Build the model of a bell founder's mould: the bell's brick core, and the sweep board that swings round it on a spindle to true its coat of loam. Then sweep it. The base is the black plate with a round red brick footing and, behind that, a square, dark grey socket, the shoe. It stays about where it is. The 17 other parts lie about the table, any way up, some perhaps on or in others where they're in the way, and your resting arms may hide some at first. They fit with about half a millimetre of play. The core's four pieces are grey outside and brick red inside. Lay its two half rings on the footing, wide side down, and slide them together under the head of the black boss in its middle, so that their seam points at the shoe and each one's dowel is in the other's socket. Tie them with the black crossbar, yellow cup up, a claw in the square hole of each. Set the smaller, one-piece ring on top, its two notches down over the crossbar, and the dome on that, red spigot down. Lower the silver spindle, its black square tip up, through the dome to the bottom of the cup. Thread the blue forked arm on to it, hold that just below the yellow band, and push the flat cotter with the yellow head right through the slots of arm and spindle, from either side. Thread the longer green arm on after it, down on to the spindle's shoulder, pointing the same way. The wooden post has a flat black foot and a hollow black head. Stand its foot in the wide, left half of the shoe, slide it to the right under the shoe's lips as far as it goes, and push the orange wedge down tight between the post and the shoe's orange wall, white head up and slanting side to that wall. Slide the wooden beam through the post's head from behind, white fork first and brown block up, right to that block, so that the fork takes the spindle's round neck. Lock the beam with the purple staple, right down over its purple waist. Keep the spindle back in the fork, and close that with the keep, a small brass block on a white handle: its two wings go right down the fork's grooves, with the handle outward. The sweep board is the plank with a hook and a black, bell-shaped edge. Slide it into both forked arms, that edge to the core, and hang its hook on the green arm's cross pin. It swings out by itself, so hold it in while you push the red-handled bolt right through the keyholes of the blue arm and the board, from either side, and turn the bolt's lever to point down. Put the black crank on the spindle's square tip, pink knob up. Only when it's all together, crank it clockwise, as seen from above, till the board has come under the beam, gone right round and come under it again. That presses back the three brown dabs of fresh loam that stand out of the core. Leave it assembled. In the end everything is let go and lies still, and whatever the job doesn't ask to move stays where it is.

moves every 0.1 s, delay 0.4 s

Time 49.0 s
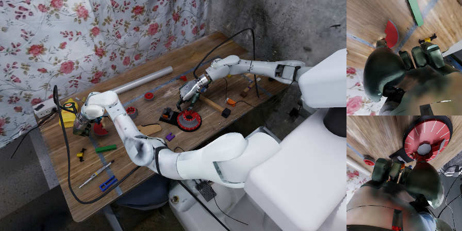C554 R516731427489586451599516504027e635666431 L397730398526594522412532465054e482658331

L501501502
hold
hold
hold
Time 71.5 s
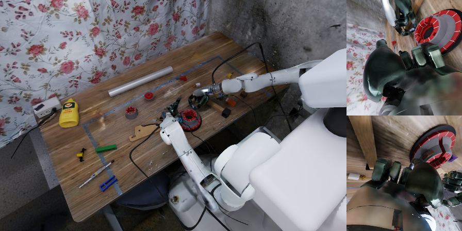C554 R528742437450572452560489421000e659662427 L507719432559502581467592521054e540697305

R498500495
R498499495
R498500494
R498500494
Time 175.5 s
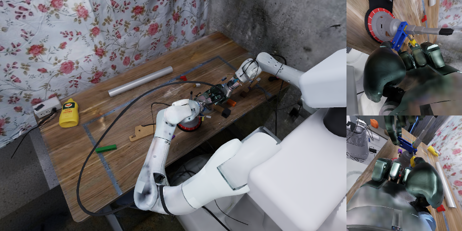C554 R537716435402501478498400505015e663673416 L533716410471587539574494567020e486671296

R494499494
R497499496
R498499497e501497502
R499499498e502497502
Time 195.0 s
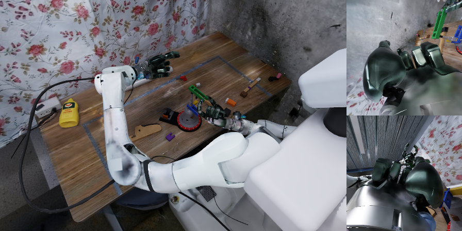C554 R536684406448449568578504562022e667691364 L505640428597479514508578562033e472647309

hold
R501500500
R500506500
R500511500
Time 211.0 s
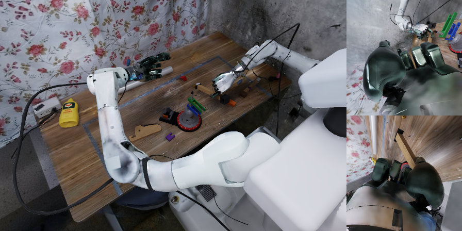C554 R554719449477597503581517556020e664662424 L492648431594480527503585553034e471644310

R469488501479513493490 L481552513489492499500
R465489500477514492490e473486516 L484552513489492499500
R461488497475515492490e472489513 L485551513490492499500
R458491493475516491490 L488551512490492499500e504504515
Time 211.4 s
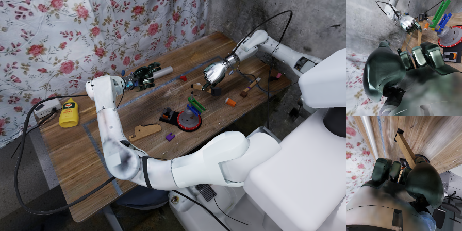C554 R543710449482596479590525535020e652660432 L482666435590485541497592540034e471645313

R456493488474516491490 L490553512490492499500e505504516
R452493483474515492490 L493555509490493500500
R450494480474515493490 L497555507490493499500
R448499474475515493490 L501556504491493499500
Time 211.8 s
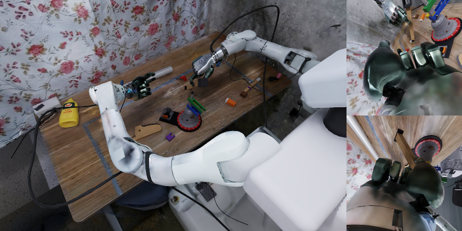C554 R527703447483585450597523506020e640657436 L476686440584490553495596526034e474648319

R447503470476515493490 L504558501491493498500
R459509471482510495490 L507552499492494498500
R470512476488506497490 L508546498493495499500
R481513486494504498490 L507535498496497499500
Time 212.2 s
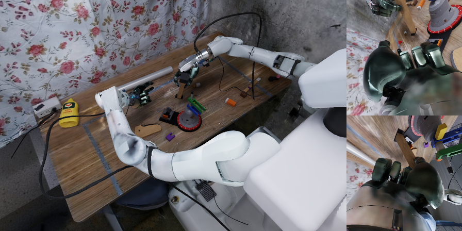C554 R504699438475561425596509474020e629662434 L473709444577499563492599511034e477652324

R487512489497502499490 L506527497
R493509493 L505519497
R495507495 L505514497
R498504498 L504508499
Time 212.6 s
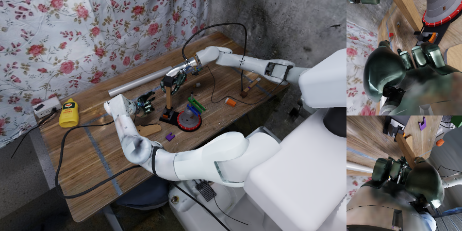C554 R493702430470551419594501466020e623666431 L474723443574503568493600504034e480657327

R499502499 L503504499
L502503499
L502502499
L502502499
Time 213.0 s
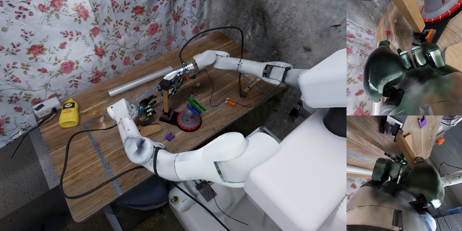C554 R491704429470550419594500466020e621667430 L475728443573503568493600503034e481659327

L502502499
L501502500
L501501500
hold
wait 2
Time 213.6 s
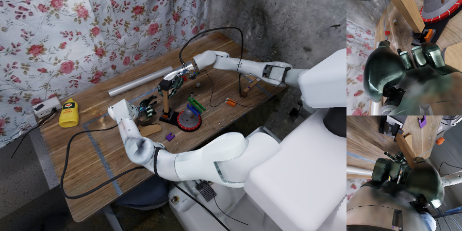C554 R491705428470550419594500465020e621667430 L475729443574503568494600503034e482659327

hold
R499500499
hold
R500505499
R500511500
R500509499
R501509499
R500508500
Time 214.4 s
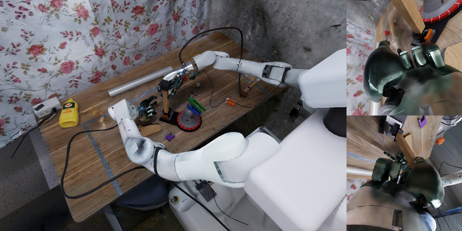C554 R491705428470550419594500465020e620667429 L476729443574503568493600503034e482659327

R500510499
R501506499
R501505499
R500506499
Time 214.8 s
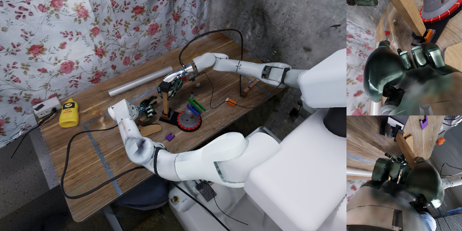C554 R491709429470550419594500465020e619668429 L476729443574503568494600503034e482659327

R500507498
R499506496
R500503497
R500501498
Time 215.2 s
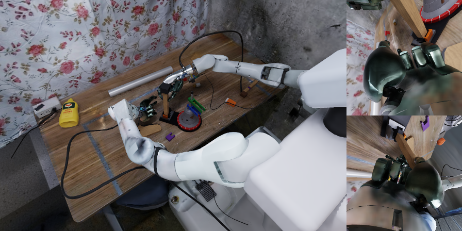C554 R491711429470550419594500465020e619668428 L476729443574503568494600503034e482659327

hold
hold
hold
hold
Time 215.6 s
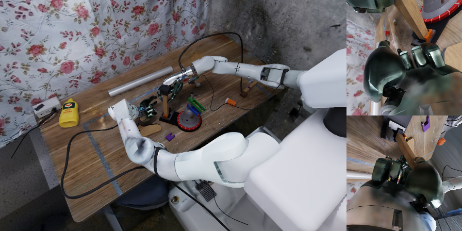C554 R490712428470550419594500465020e618668428 L476729443574503568494600503034e482659327

hold
R500500499500499500490
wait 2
R500501500
R500503500
R500505500
R499506500
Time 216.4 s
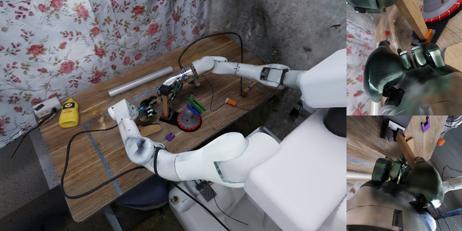C554 R490713427470550419594500466020e618668428 L476729443574503568494600503034e482659327

R500507500
R500507500
R500506500
R500505500
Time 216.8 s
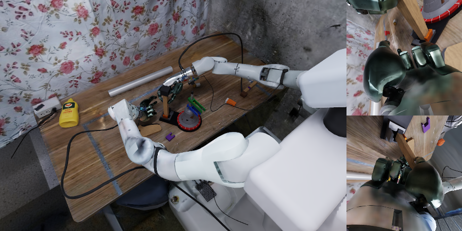C554 R490714427471550419594500466020e617669427 L476729443574503568494600503034e482659327

R500502500
hold
hold
hold
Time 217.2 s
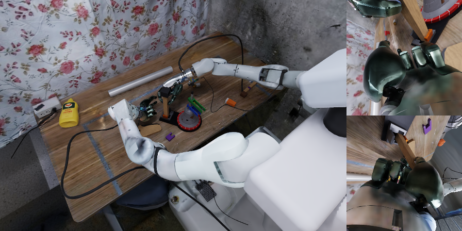C554 R490716427471550419594500466020e617669427 L476729443574503568494600503034e482659327

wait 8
R500502500
hold
R501502502
R502502504
R503502507
R504502509
R504502510
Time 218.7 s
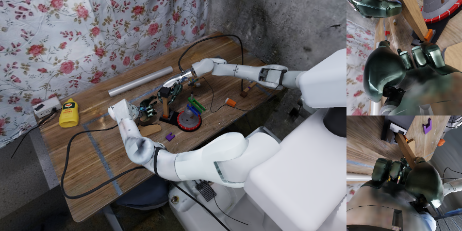C554 R490716427471550419594501466020e616669427 L476729443574503568494600503034e482659327

R504502509
R504502509
R504502510
R505502511
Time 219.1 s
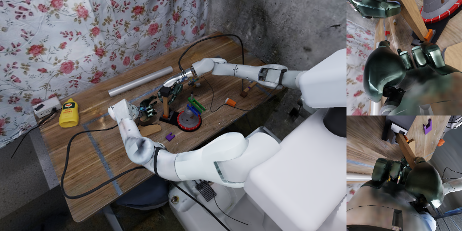C554 R491716429471550418594501467020e616668427 L476729443574503568494600503034e482659327

R505502511
R504502510
R503502507
R503502505
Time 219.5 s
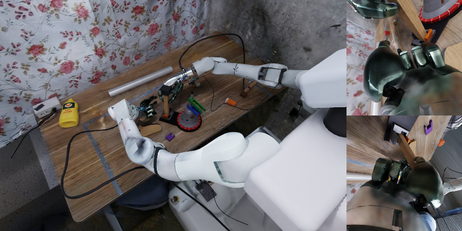C554 R491716431471550418594501467020e615668428 L476729443574503568494600503034e482659327

R503502505
R502502505
R502502504
R502502503
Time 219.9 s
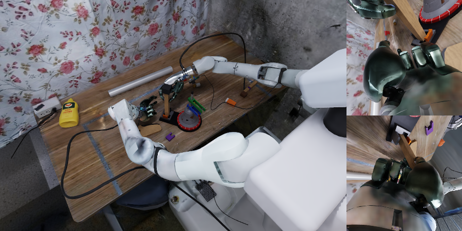C554 R492716432471550418594501467020e615667428 L476729443574503568494600503034e482659327

R502502503
R502502502
R502502502
R501502502
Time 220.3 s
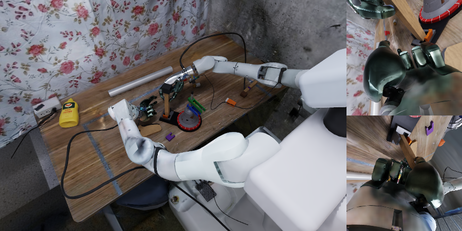C554 R492716433471551419594501467020e616667428 L476729443574503568494600503034e482659327

R501502501
R501502501
R501502501
R501502501
R501502501
R501502501
R501502501
R501502501
R499502496503500499490
R498502491505500499490
R497501489506500499490
R498501491503500499490
R499501496
R501501499
R502501502
R502501504
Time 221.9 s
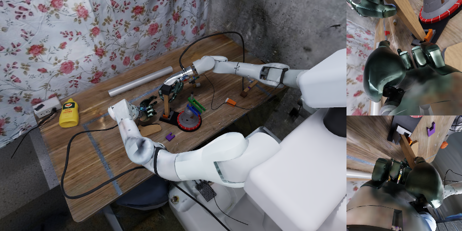C554 R491716431471556422594501466020e618668428 L476729443574503568494600503034e482659327

R503502505
R503502506
R502502504
R501501501
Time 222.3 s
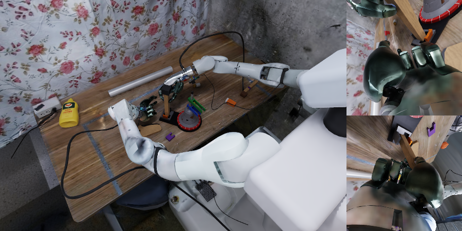C554 R492716432471555422594502466020e618667429 L476729443574503568494600503034e482659327

hold
hold
hold
hold
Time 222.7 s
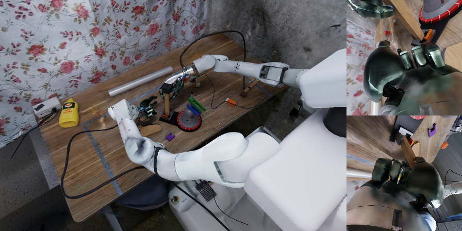C554 R492716433471555422594502466020e618667429 L476729443574503568494600503034e482659327

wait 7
R499502496502500500490
R498502492503500500490
R499501495
R501501500
hold
R500501500
R500500499
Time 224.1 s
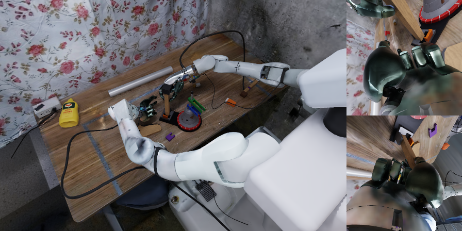C554 R492716432471557423594503466020e618667429 L476729443574503568494600503034e482659327

R501499499
R502500499
R502502499
R501502498
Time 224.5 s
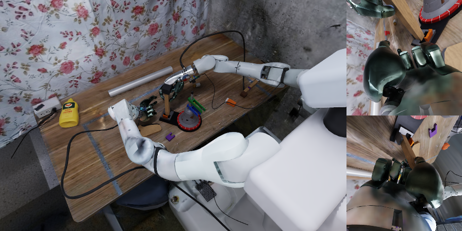C554 R492716433471557423594503466020e619667429 L476729443574503568494600503034e482659327

R500503498
R499503498
R498503498
R498502499
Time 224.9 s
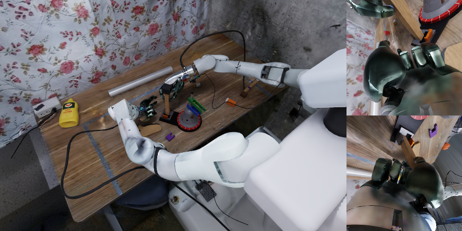C554 R493716433471557424594503466020e619667429 L476729443574503568494600503034e482659327

R498501499
R499499498
R500497498
R502498498
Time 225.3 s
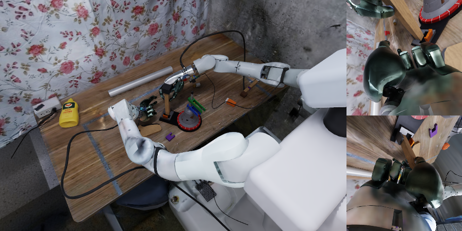C554 R492716433471557423594503466020e618667429 L476729443574503568494600503034e482659327

R503498497
R502500497
R502502497
R500503497
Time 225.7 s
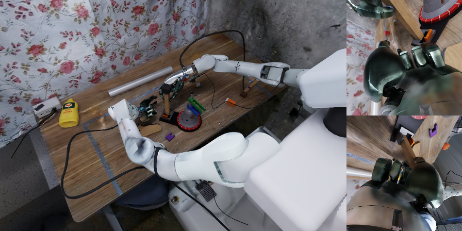C554 R492716433471558424594502466020e619667429 L476729443574503568494600503034e482659327

R499504497
R498504498
R497503499
R498502499
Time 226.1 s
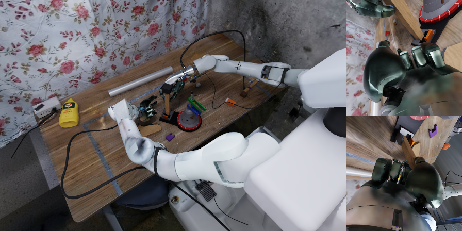C554 R493716433471557424594503466020e619667429 L476729443574503568494600503034e482659327

R499500499
R500499499
R501497498
R502499499
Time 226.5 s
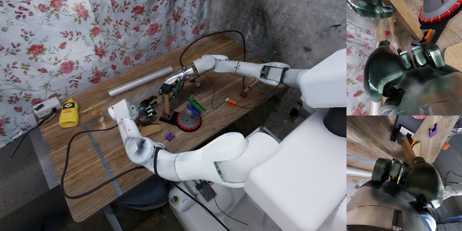C554 R492716433471557423594503467020e618667429 L476729443574503568494600503034e482659327

R502502500
hold
hold
hold
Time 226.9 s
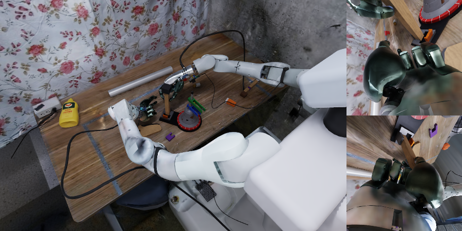C554 R492716433471558424594502466020e618667429 L476729443574503568494600503034e482659327

hold
R500501499500500499517
R500501499500500499517
R500501499500500499514
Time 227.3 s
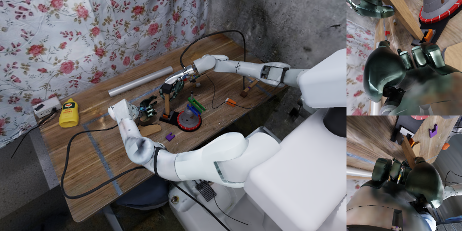C554 R493716433471557423594503466020e618667429 L476729443574503568494600503034e482659327

R499498497
R499497497
R499498498
R499498498
R502494505
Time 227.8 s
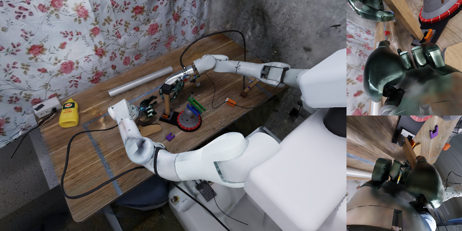C554 R493717434471558424594502466031e618667429 L476729443574503568494600503034e482659327

R504489511
R507483523
R510480530
R509484524501500501500
R508491515502500501500
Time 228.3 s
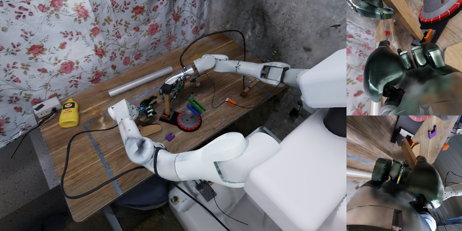C554 R493715434472557423594501467031e618666430 L476729443574503568494600503034e482659327

R520496509508497502500
R532496510513494504500
R545500507520489507512
R553504504525486508512
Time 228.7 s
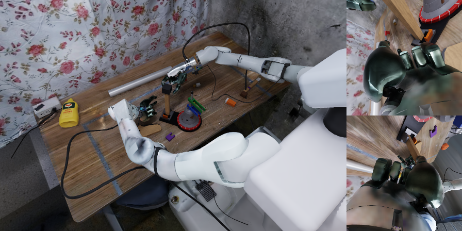C554 R498709443472560425595504468031e622662433 L476729443574503568494600503034e482659327

R558507501526486508507
R557507498525486509500
R556508496525485509500
R555509496526485509500
